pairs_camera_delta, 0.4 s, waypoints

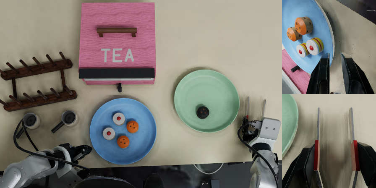R 332 77 924, 15 -64 75, 98 19 -4, 50. L -149 156 870, 48 -3 88, -73 53 42, 14. Camera 930, 0 -27 -96

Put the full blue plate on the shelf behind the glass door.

R: position x=+2 y=+3 z=+7 rotation rx=-0.2 ry=+0.5 rz=-0.4 grip=-4 | L: position x=+0 y=+0 z=+0 grip=-1
